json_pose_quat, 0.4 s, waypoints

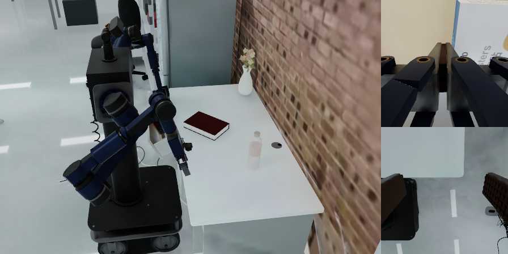R 239 -505 252, 29 1 -96, -1 -100 -1, 75. L 199 460 -287, 12 -8 -99, -1 -100 8, 0. Camera 105 -1553 1169, 12 82 -56, 99 -14 0
{"right": {"position": [0.239, -0.505, 0.252], "rotation": [0.006, -0.989, 0.006, -0.149], "gripper": 0.075}, "left": {"position": [0.199, 0.460, -0.287], "rotation": [0.040, 0.997, -0.001, 0.062], "gripper": 0.000}}

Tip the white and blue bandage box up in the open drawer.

{"right": {"position": [0.241, -0.504, 0.253]}, "left": {"position": [0.200, 0.453, -0.287], "rotation": [0.042, 0.997, -0.002, 0.062]}}
